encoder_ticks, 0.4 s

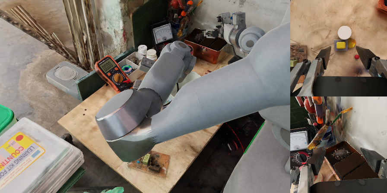R joints -87 73 26 113 28 -14 40, 441 -385 164, 79 -46 -41, -51 -86 0, 81. L joints 10 -55 60 -101 -126 -12 -80, 425 123 69, 30 17 -94, 44 -90 -3, 58. Camera 17 611 864, 42 -52 -75, -78 -62 -1
1061,2884,2348,3331,2366,1887,2508,81,2163,1423,2735,897,619,1913,1135,58

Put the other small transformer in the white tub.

1061,2884,2348,3331,2366,1887,2508,81,2192,1408,2752,960,634,1919,1185,58
